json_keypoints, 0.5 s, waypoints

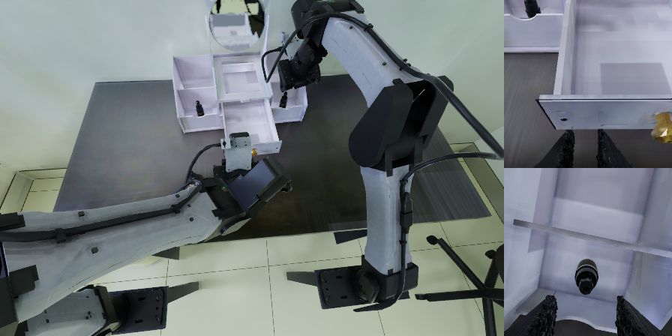R 541 -175 120, 33 9 -94, 24 -97 -1, 41. L 311 1 103, 84 5 -54, 4 -100 -2, 18. Camera 55 1 568, 44 -8 -90, -9 -99 4
{"right": {"points": [501.9, -185.7, 232.6, 533.9, -145.3, 120.0, 548.6, -204.9, 119.5]}, "left": {"points": [210.1, -4.2, 167.4, 312.1, -17.5, 102.8, 310.4, 20.4, 103.5]}}

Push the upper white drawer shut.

{"right": {"points": [501.9, -185.7, 232.6, 533.8, -144.9, 120.0, 548.7, -205.4, 119.5]}, "left": {"points": [292.4, -3.3, 178.6, 397.1, -8.3, 119.3, 396.1, 12.0, 119.3]}}
